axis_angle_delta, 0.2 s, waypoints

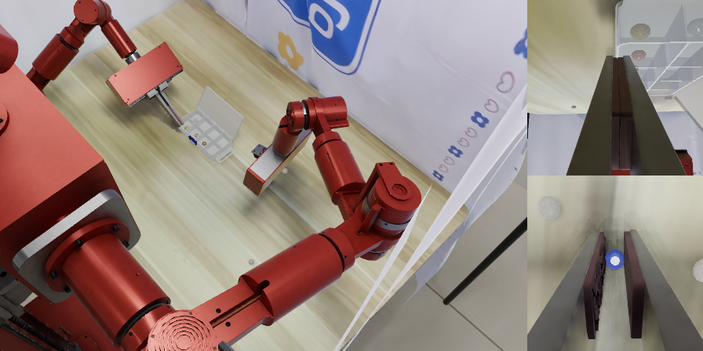R 403 -108 15, -2 20 -98, 99 14 1, 10. L 353 149 37, 1 -80 -60, 100 0 2, 0. Camera -7 -528 1024, 35 37 -86, 73 -69 0

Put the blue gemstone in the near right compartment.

right position: 0.0 0.1 1.5; rotation: 0.58 0.08 -0.81 0.2; gripper: 0.4
left position: -0.1 0.3 -0.3; rotation: 0.93 0.37 -0.03 1.2
